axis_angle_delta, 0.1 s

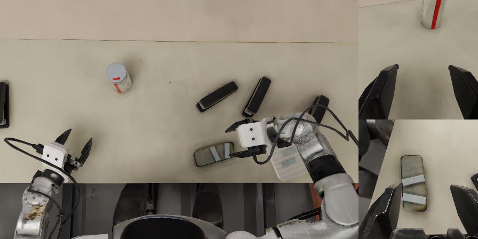R 227 -152 99, -16 69 -71, 98 22 -1, 51. L 228 221 68, 84 -32 -43, -35 -94 0, 51. Camera 153 -2 855, 16 -3 -99, 3 -100 3

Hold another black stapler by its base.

right position: 0.0 0.0 0.0; rotation: 0.36 -0.86 -0.35 0.1; gripper: 5.2
left position: 0.4 -3.7 -0.1; rotation: 0.02 0.02 -1.00 4.4; gripper: 5.2
